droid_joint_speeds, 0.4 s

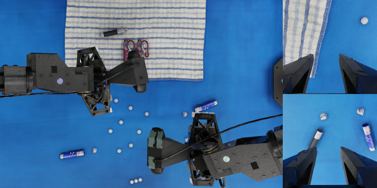R joints 24 4 21 0 66 26, -140 -150 105, 1 -2 -100, 100 -5 1, 29. L joints 1 13 19 0 58 -10, 6 86 56, 1 1 -100, -98 -20 -1, 32. Camera -20 -14 860, 0 -1 -100, -2 -100 1

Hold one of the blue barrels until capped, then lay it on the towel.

[0.00, 0.00, 0.00, 0.00, 0.00, 0.00, 0.51, -0.31, -0.07, 0.13, 0.00, -0.06, -0.28, 0.46]
